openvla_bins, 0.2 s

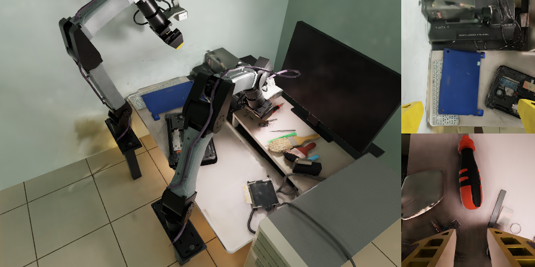R 231 -75 1007, 38 45 81, 58 56 -59, 32. L -105 -346 984, 42 41 81, 54 61 -59, 94. Camera 787, -1 -68 -73

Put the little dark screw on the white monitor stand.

107 137 121 123 126 139 66 128 128 128 128 128 128 255
